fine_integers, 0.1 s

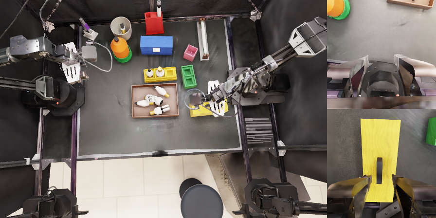R -100 -255 127, 1 -1 -100, 100 7 1, 31. L 33 281 254, 3 -15 -99, -99 -15 0, 42. Camera -287 -21 1020, 19 -1 -98, -6 -100 0
-10029,-25497,12677,21317,22933,-11,3132,3346,28140,25363,23107,-19784,1746,4175

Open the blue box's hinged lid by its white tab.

-7439,-22916,14777,19845,23714,199,3180,3336,28154,25355,23107,-19776,1745,4216
